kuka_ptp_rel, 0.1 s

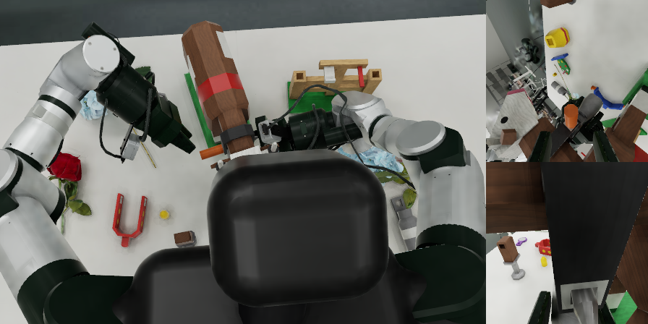R joints -68 -35 98 -48 -14 -62 -53, 319 5 150, -12 97 -22, 99 12 -1, 37. L joints -66 49 -48 -64 117 91 -48, 328 117 243, -48 -63 -61, 69 17 -71, 39. Camera 60 26 1192, 22 -2 -98, -8 -100 0

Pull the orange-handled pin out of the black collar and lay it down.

R: GRIP(0.0)
L: PTP_REL {A1 0.53, A2 -0.38, A3 -0.26, A4 -1.02, A5 -0.30, A6 -1.02, A7 -0.58}
L: GRIP(38.1)
